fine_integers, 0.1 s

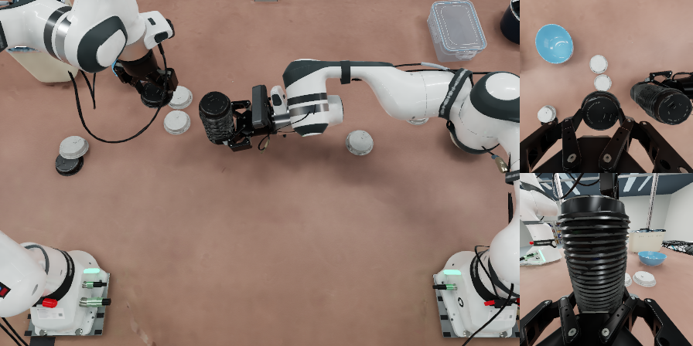R 409 151 80, -1 97 -26, 100 1 -1, 84. L 439 293 220, 0 -2 -100, -21 -98 2, 74. Camera -97 15 1034, 36 1 -93, 0 -100 -1
40915,15130,8002,-13936,-14032,-10576,8430,43895,29265,22033,31064,-3238,27,7377

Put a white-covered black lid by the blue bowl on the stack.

40906,15135,8002,-13933,-14029,-10575,7316,42631,26352,24622,31244,-3063,-52,3396
